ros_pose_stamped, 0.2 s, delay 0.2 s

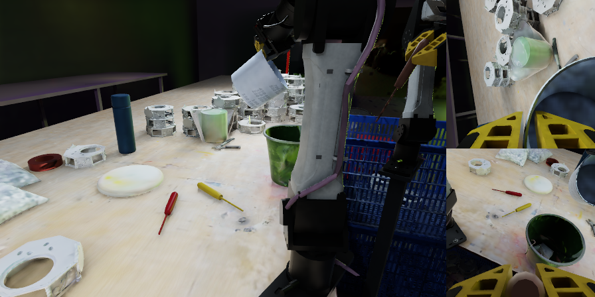R -11 -37 327, 66 63 -41, 74 -64 21, 17. L 325 2 330, 71 -40 -58, -65 -7 -75, 8. Camera -124 629 342, 65 -68 -35, -72 -69 0
right_pose: {position: {x: -0.0113, y: -0.0371, z: 0.3266}, orientation: {x: -0.739, y: -0.400, z: -0.523, w: 0.143}}
right_gripper: {position: 0.0166}
left_pose: {position: {x: 0.3251, y: 0.0020, z: 0.3302}, orientation: {x: -0.588, y: 0.665, z: -0.435, w: 0.149}}
left_gripper: {position: 0.0081}

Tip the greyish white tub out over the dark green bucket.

right_pose: {position: {x: -0.0112, y: -0.0372, z: 0.3267}, orientation: {x: -0.739, y: -0.400, z: -0.523, w: 0.143}}
right_gripper: {position: 0.0022}
left_pose: {position: {x: 0.3755, y: 0.0355, z: 0.3226}, orientation: {x: -0.723, y: 0.566, z: -0.392, w: 0.067}}
left_gripper: {position: 0.0000}
